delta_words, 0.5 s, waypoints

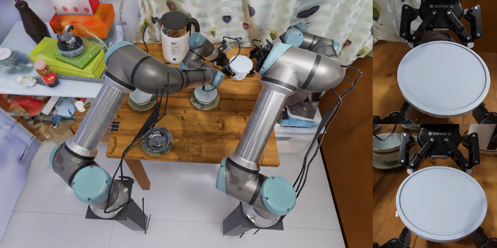R 342 931 913, -68 72 -9, -14 0 99, 88. L 259 933 902, 69 72 10, 14 0 -99, 87. Camera 981, 1 86 51, 100 -1 0

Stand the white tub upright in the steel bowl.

R left 1 down 1 near 1 tipaway 0 close 13 L down 1 tipaway 0 close 13
